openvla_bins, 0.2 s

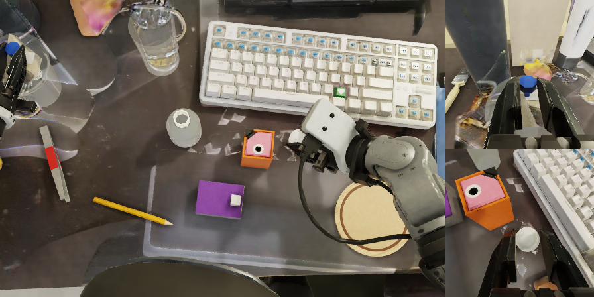R 112 -17 713, -63 -21 75, 51 -84 19, 27. L -282 -130 648, 13 -90 42, 99 13 -4, 19. Camera 729, 0 -23 -97

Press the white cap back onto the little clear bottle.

116 122 98 128 128 122 0 128 128 128 128 128 128 0
